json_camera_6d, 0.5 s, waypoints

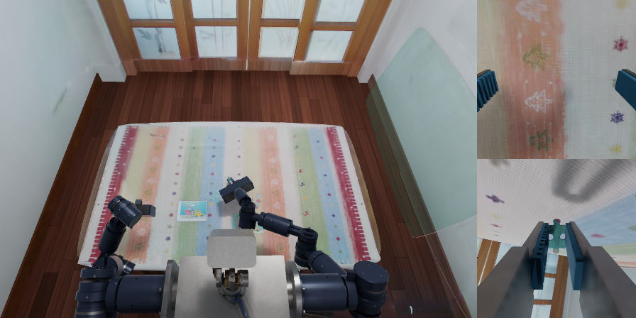R -45 113 1500, -29 -30 91, -88 46 -13, 13. L -441 258 1317, 1 31 95, 100 2 -2, 92. Camera 1357, 1 -55 -84
{"right": {"position": [-0.045, 0.113, 1.500], "rotation": [0.383, 0.835, 0.396, -0.878, 0.462, -0.125], "gripper": 0.013}, "left": {"position": [-0.441, 0.258, 1.317], "rotation": [0.022, -0.950, 0.312, 1.000, 0.018, -0.015], "gripper": 0.092}}

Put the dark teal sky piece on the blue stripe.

{"right": {"position": [-0.095, 0.148, 1.487], "rotation": [0.384, 0.814, 0.436, -0.836, 0.507, -0.209], "gripper": 0.010}, "left": {"position": [-0.441, 0.257, 1.317], "rotation": [0.022, -0.950, 0.310, 1.000, 0.018, -0.016], "gripper": 0.092}}
